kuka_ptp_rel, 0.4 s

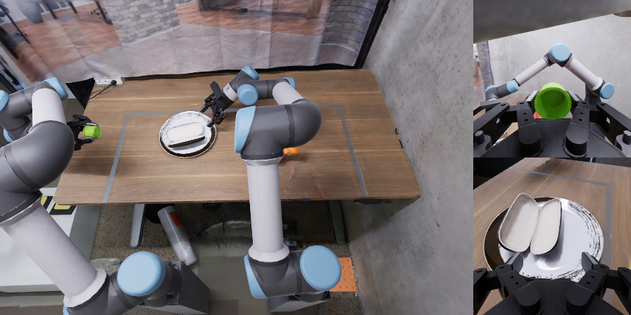R joints -176 -41 72 -102 -42 -115, 674 112 60, -27 73 -63, 94 35 0, 84. L joints -148 -52 71 -7 -140 193, 418 445 318, -12 -99 12, -99 11 -6, 42. Camera -134 -32 1042, 52 1 -86, -3 -100 -2

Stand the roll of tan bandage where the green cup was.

R: GRIP(84.5)
L: PTP_REL {A1 0.87, A2 0.25, A3 -0.70, A4 2.92, A5 -1.25, A6 0.96}
L: GRIP(1.9)
